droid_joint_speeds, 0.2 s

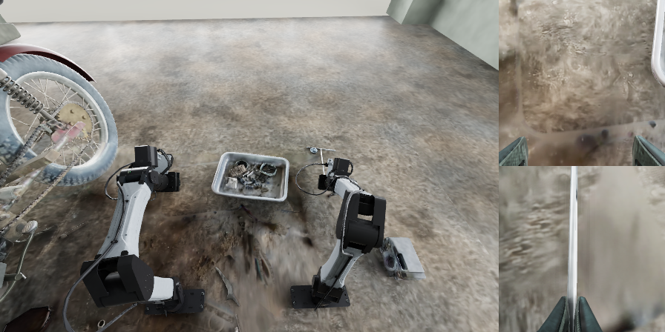R joints -17 107 66 -13 -3 -4, 447 -379 63, 58 -11 -81, -20 -98 -1, 7. L joints 6 83 80 -57 4 6, 357 283 228, 52 -1 -86, -1 -100 1, 63. Camera -101 -7 892, 62 -2 -78, -3 -100 -1

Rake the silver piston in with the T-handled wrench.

[-0.02, -0.39, -0.41, -0.03, -0.02, -0.03, 1.00, 0.00, 0.00, 0.00, 0.00, 0.00, 0.00, 0.36]
